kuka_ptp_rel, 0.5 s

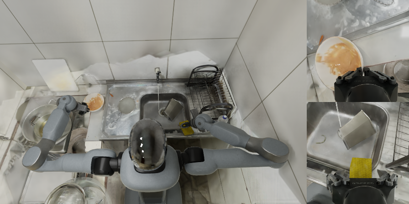R joints 113 15 -164 139 123 -38 35, 335 -272 184, 38 13 -92, 30 -95 -1, 92. L joints 65 -4 -25 -97 5 -5 67, 477 482 180, 36 -10 -93, -89 25 -37, 7. Camera -193 -18 1344, 53 -1 -85, -3 -100 -1

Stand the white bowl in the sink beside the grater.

R: GRIP(92.7)
L: PTP_REL {A1 -17.50, A2 3.85, A3 11.41, A4 -1.19, A5 -5.18, A6 0.91, A7 5.51}
L: GRIP(0.0)
